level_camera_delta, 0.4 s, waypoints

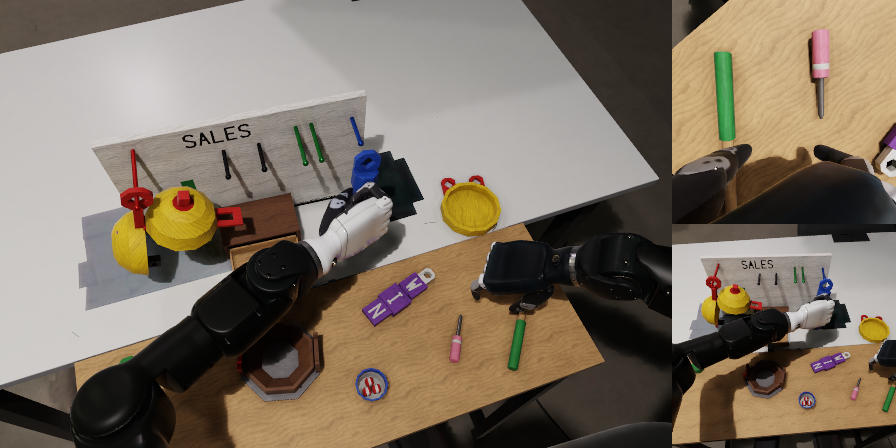R 250 809 326, -11 97 -22, -94 -3 33, 47, tips -31 77 171, -33 142 178, -32 98 117, -52 101 114, -69 103 109. L 38 700 464, 4 25 97, 100 7 -6, 26, tips -7 88 173, -7 136 185, 6 98 122, 25 101 123, 44 103 122. Camera 862, 0 87 50, 100 0 0

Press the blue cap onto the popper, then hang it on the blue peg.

R499500499500500501497t500499500i500501500 L500498513503501501474t500500500i500499500
